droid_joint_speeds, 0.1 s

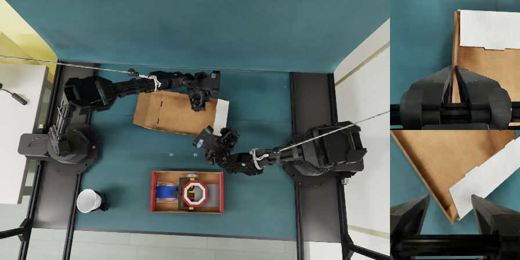R joints 10 13 30 -48 56 74, 68 -105 52, 61 13 -79, 69 -58 44, 54. L joints 29 35 -6 -31 34 52, 231 -70 42, -1 -57 -82, -100 4 -1, 2. Camera -151 -23 1026, 24 1 -97, 5 -100 0

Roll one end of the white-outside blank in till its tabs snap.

[-0.16, -0.35, 0.38, -0.03, -0.70, -0.40, 0.08, 0.00, 0.00, -0.01, 0.00, 0.00, 0.00, 1.00]
